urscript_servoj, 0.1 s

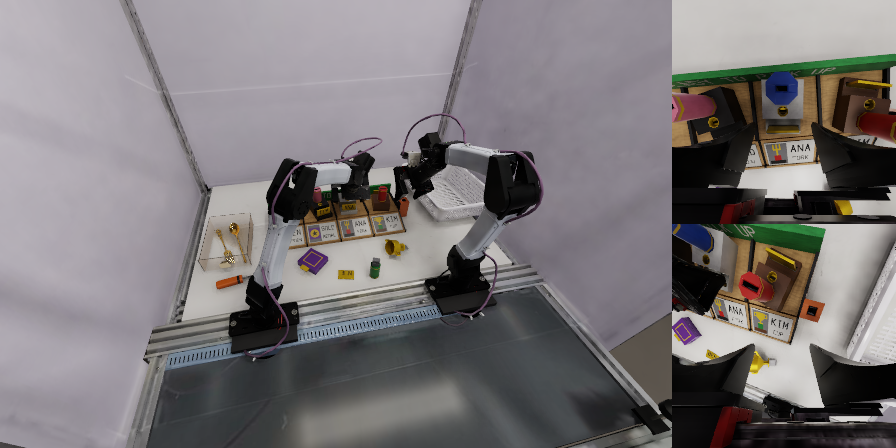R joints 4 81 63 -41 -16 -3, 321 -238 145, 48 31 -82, 26 -94 -20, 89. L joints -48 121 99 -30 -28 -34, 398 -40 104, 71 -7 -71, -8 -100 2, 89. Camera -432 176 756, 72 -14 -68, -19 -98 0
servoj([0.0705, 1.4133, 1.1024, -0.7078, -0.2759, -0.0555]) # right
rq_move(0) # right
servoj([-0.8397, 2.1161, 1.7207, -0.5290, -0.4900, -0.5929]) # left
rq_move(0) # left

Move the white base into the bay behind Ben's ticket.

servoj([-0.8366, 2.1223, 1.7239, -0.5254, -0.4888, -0.5916]) # left
